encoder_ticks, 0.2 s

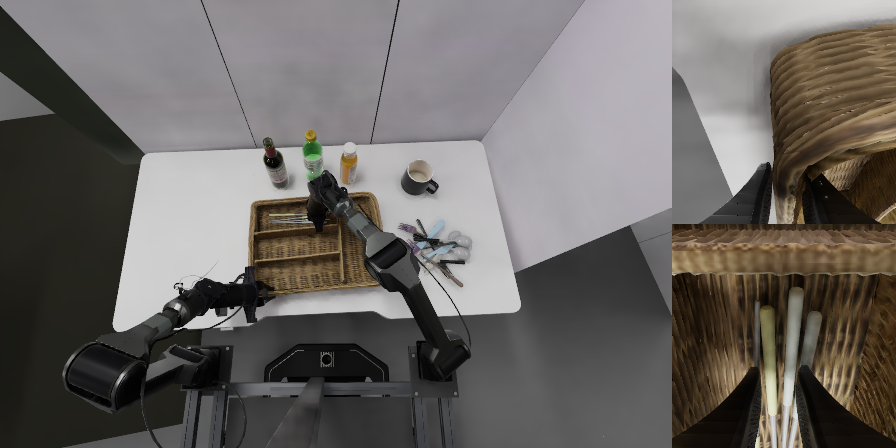R joints 36 147 -126 6 69 118, 420 14 32, 4 15 -99, -100 -8 -5, 19. L joints -21 81 -19 -68 28 -52, 175 140 68, 15 -52 -84, 99 7 13, 17. Camera 29 -39 1012, 35 -1 -94, -2 -100 1
2457,3719,614,2112,2828,3388,19,1804,2965,1827,1278,2368,1461,17

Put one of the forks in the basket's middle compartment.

2457,3684,637,2113,2821,3387,20,1804,2965,1827,1278,2368,1461,8
